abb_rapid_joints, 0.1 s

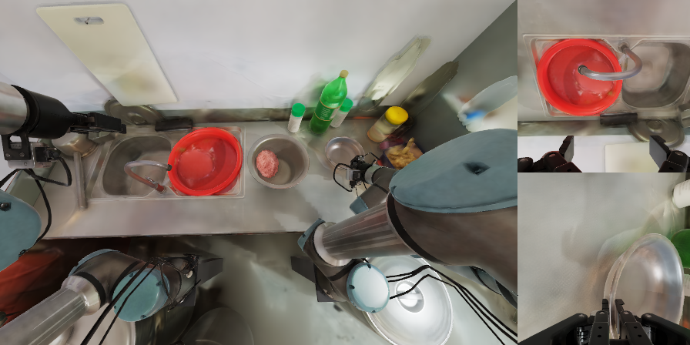R joints 39 -83 152 -183 -63 45, 437 -440 60, 58 0 -82, 82 0 58, 10. L joints 72 -125 112 -104 -81 -16, 381 360 430, 48 0 -88, 0 100 0, 87. Camera 102 -9 776, 41 -1 -91, -2 -100 0
T_ROB_R: MoveAbsJ [39.2,-82.9,151.7,-182.8,-63.4,45.3], vmax, fine, tool0;
T_ROB_R: g_MoveTo 9.9;
T_ROB_L: MoveAbsJ [71.5,-125.5,111.8,-103.5,-81.3,-16.4], vmax, fine, tool0;
T_ROB_L: g_MoveTo 87.1;

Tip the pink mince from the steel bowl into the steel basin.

T_ROB_R: MoveAbsJ [39.2,-79.9,152.1,-186.2,-63.4,45.4], vmax, fine, tool0;
T_ROB_R: g_MoveTo 0.4;
